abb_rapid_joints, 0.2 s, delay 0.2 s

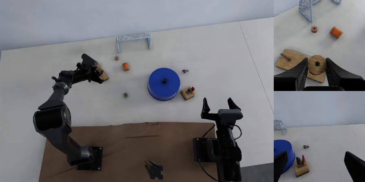R joints -5 1 1 1 17 1, 187 -312 212, 96 -7 -27, -8 -100 -1, 100. L joints 15 106 -59 -65 36 100, 430 228 93, 50 -46 -73, -66 -75 2, 32. Camera -11 44 991, 33 -1 -95, -7 -100 -1
T_ROB_R: MoveAbsJ [-5.3,0.7,0.8,1.0,17.1,0.7], vmax, fine, tool0;
T_ROB_R: g_MoveTo 99.8;
T_ROB_L: MoveAbsJ [15.2,106.1,-59.4,-64.7,36.1,99.8], vmax, fine, tool0;
T_ROB_L: g_MoveTo 31.5;

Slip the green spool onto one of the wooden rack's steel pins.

T_ROB_L: MoveAbsJ [15.2,107.8,-58.4,-68.1,35.0,104.2], vmax, fine, tool0;
T_ROB_L: g_MoveTo 28.1;
